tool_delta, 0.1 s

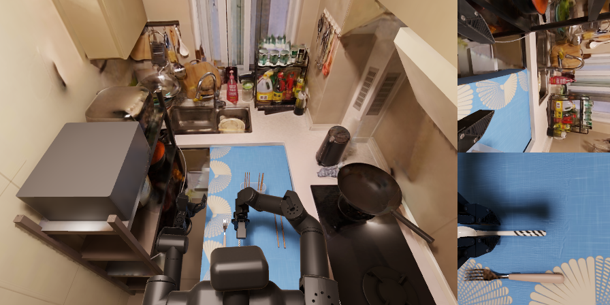R 21 1291 556, 0 100 0, -100 0 3, 19. L -214 1116 694, 16 28 94, 99 -1 -17, 108. Camera 1306, -2 75 66, 100 3 0

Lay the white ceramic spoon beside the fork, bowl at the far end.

R500501498500500500501
